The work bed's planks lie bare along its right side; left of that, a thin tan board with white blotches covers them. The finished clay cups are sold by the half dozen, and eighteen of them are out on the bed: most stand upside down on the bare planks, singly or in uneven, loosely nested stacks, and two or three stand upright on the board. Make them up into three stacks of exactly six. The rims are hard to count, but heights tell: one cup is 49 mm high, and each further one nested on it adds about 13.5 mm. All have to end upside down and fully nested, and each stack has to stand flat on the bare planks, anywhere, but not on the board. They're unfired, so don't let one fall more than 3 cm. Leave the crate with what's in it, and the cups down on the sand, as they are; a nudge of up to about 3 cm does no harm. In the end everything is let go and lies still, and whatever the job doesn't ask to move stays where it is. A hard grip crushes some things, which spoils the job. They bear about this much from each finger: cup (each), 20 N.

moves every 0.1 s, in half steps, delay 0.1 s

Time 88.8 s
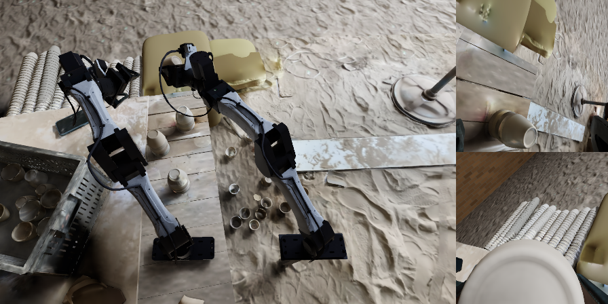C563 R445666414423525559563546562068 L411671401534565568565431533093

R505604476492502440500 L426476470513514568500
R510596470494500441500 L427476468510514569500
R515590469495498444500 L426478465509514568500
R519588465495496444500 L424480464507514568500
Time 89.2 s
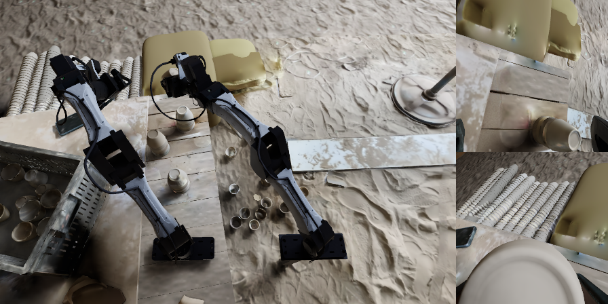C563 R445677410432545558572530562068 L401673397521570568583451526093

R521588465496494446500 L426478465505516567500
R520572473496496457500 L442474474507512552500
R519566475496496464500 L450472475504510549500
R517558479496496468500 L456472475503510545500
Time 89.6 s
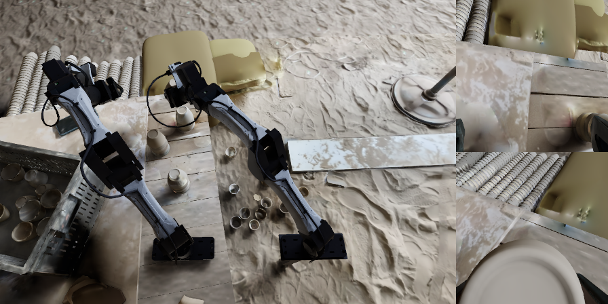C563 R447685405440559555574515565068 L393675394509574567594470519093

R517552479498496469500 L456470475502508542500
R515548480498496473500 L457468478504508538500
R512542481498496478500 L461468480503506534500
R511540483498498480500 L467470480503504529500
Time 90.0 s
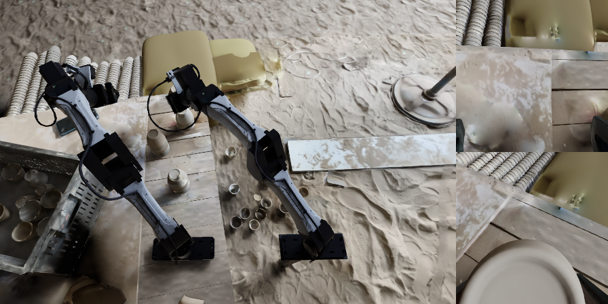C563 R449689403445565553573507567068 L388675392502575566598484515093

R513540484496498479500 L472468480502504527500
R514538482495498481500 L472466480502504527500
R511536483497498481500 L470466479504502528500
R510532487497498486500 L473464482503502523500
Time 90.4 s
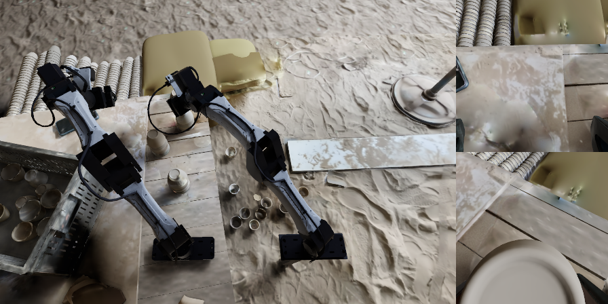C563 R450692401449569552572502569068 L386676390498576565599492512093

R507528488496500488500 L480464485505500519500
R506528490496502490500 L483462489507500516500
R506522492497502492500 L487462490505498513500
R505520493497502492500 L487462490505498513500
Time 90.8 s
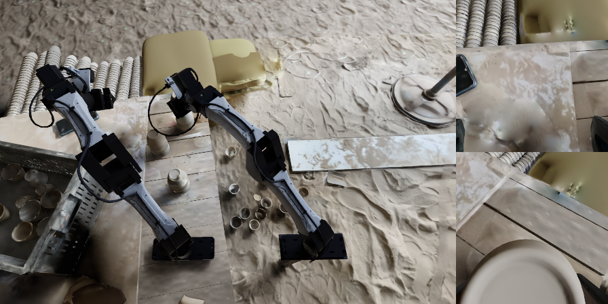C563 R450693401450570551572500570068 L385677390497576564599495511093

R505520493498502495500 L487462490506498511500
R504518495498502495500 L490464492504498510500
R502514496 L493476495504500506500
L496492498
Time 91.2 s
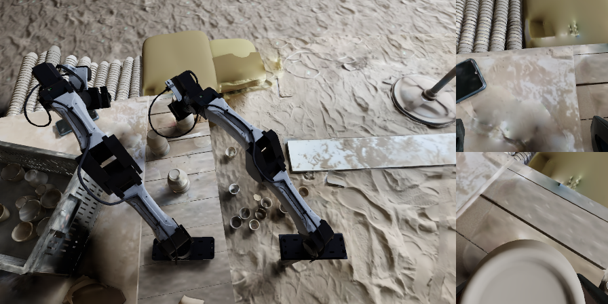C563 R451696400453572550572499569068 L383671388492575566599500512093

R499494502
R499494502 L499504502
R499494502 L499504502
R499494502 L499504502
R499494502 L499504502
R499494502 L499504502
R499494502 L501504503
R499494502 L501504503
R499494502 L501504503
R499494502 L501504503
R499494502 L501504503
R499494502 L501504503
R499494502 L501504503
R499496502 L501506503
L501506503
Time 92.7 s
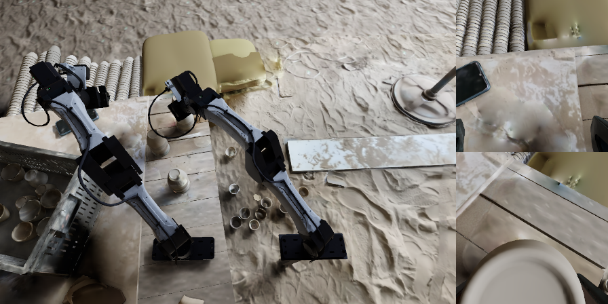C563 R451696400453572551572499569068 L383671388492574567599500512093

L502508501
L502506501
L502504501
hold
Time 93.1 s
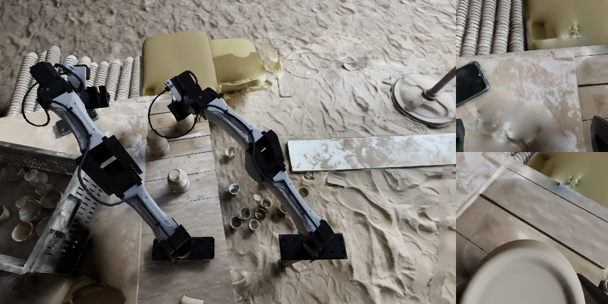C563 R451696400453572551572499569068 L383671388492574567599500512093

hold
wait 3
R498520499
R498542499
R499564497
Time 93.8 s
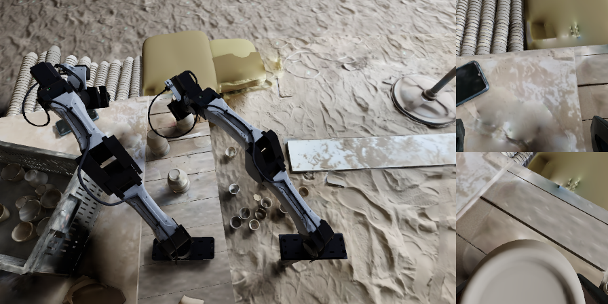C563 R450698400452571551572499569068 L383671388492574566599500512093

R502562496
R497534501
R494518504506500507500
R497510503504500506500
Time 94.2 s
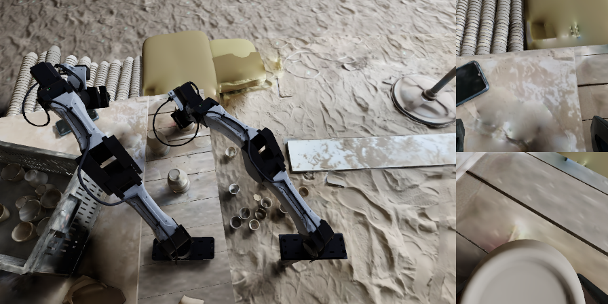C563 R451710400454574550572499569068 L383671388492574566599500512093

R498508499
R502504496
R505504493
R508504492498500499526
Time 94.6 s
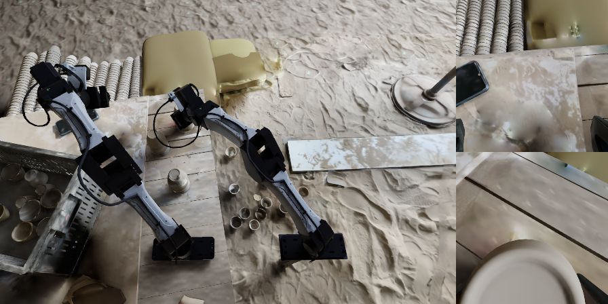C563 R450711401452571552572499569068 L383671388493574566599500512093

R508504492496500498526
R508504490496500498514
R508502490
R506502490
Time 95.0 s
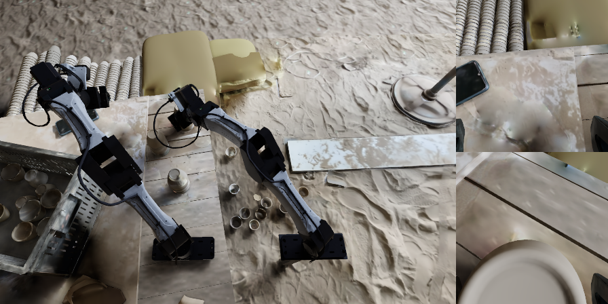C563 R450712400453571551572499569094 L383672388493574566599500512093

R505492493
R512468486
R521452476
R529428466
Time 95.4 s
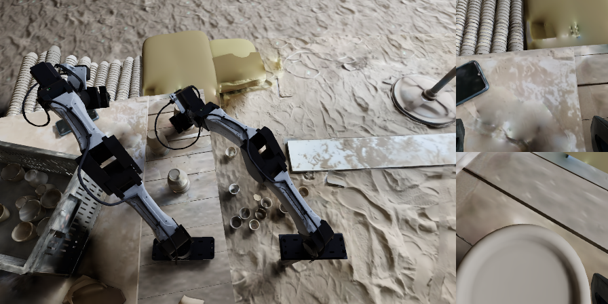C563 R453711398454573550572499569094 L383672388493574566599500512093

R531408467
R534396464
R538396461
R538414461495500496500
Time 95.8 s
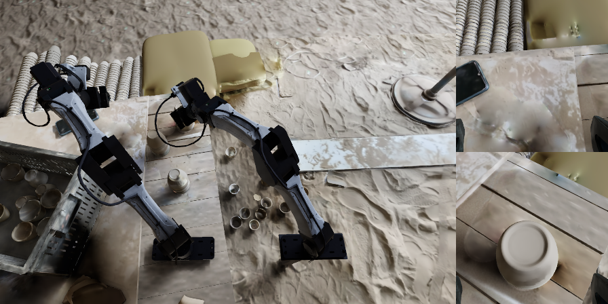C563 R457690394451569553573499569094 L383672388493574566599500512093

R536434459492498492500
R527478470490498492500
R517506481490500492500
R508522490492500492500
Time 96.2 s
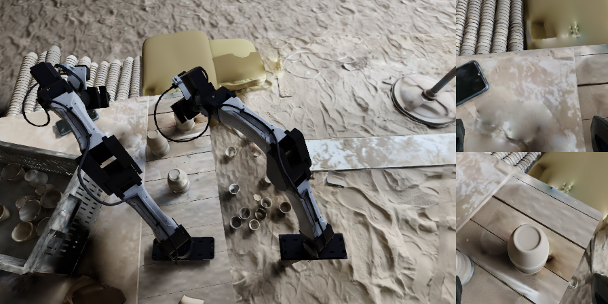C563 R461679389450569553572499569094 L383672388493574566599500512093

R503524493492500492500
R503522497494500493500
R503520499496500494500
R500516500
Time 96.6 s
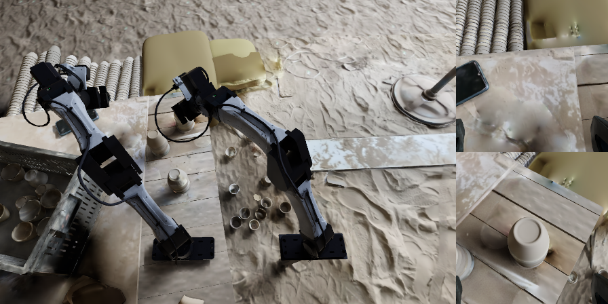C563 R462680388452571552572499569094 L383672388493574566599500512093

R499512502
R498512504
R498510506
R498510506
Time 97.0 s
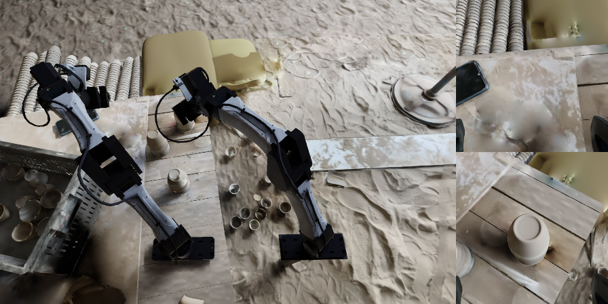C563 R462680388452571551572499569094 L383672388493574566599500512093

R497514503
R497518501
R497516501
R500510500
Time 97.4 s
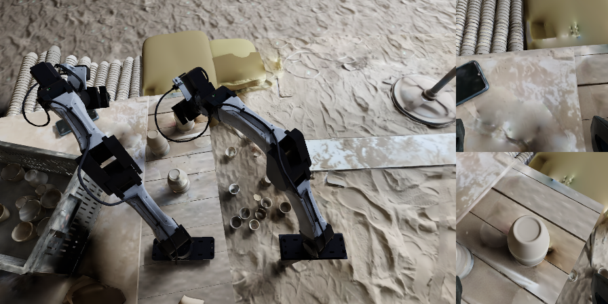C563 R461682389452572551572499569094 L383672388493574566599500512093

hold
hold
hold
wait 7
R500496500
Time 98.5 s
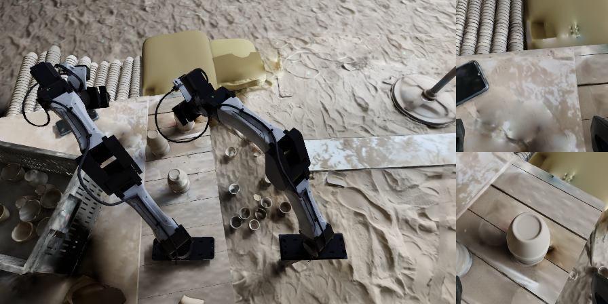C563 R462683388453572551572499569094 L383672388493574566599500512093

R500494500
R499494502
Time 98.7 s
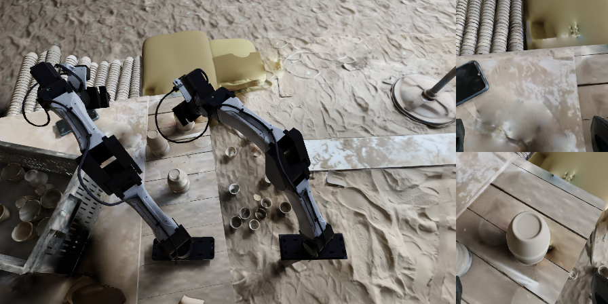C563 R462683388453572550572499569094 L383672388493574566599500512093

done
